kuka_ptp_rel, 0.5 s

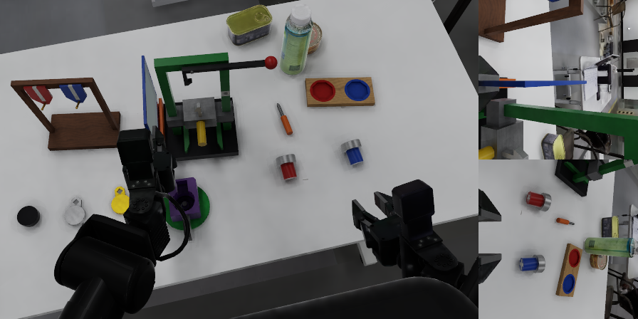R joints 24 -54 23 -125 -50 16 -34, 346 -231 115, 78 13 -62, 18 -98 3, 35. L joints -7 20 -33 -93 30 15 29, 537 131 120, 92 -5 -39, -5 -100 0, 5. Camera 136 32 900, 39 -6 -92, -16 -99 0

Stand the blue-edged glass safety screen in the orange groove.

R: PTP_REL {A1 -3.65, A2 0.94, A3 -0.59, A4 1.44, A5 -3.22, A6 3.26, A7 0.78}
R: GRIP(36.4)
L: PTP_REL {A1 -0.91, A2 1.04, A3 -1.64, A4 0.31, A5 1.40, A6 -0.99, A7 1.21}
L: GRIP(0.0)
